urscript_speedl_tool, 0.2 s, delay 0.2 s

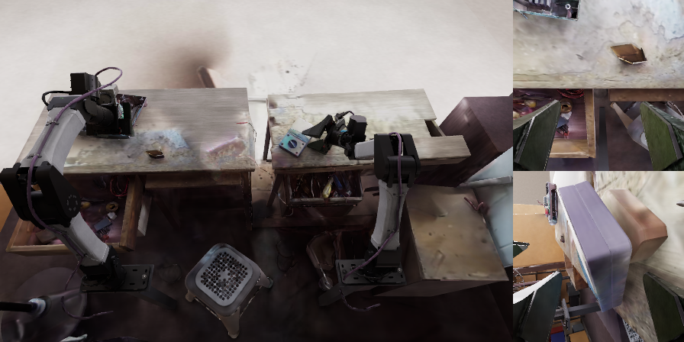R 222 858 700, -78 28 56, 37 93 4, 87. L -455 719 602, -2 83 55, 100 0 4, 86. Camera 908, 1 85 53, 100 -1 0

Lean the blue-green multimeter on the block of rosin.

speedl(in_tool([0.031, -0.081, -0.177, -0.02, 0.00, 0.03]), a=5) # right
rq_move(1) # right
speedl(in_tool([0.000, 0.000, 0.000, 0.00, 0.00, 0.00]), a=5) # left
rq_move(0) # left
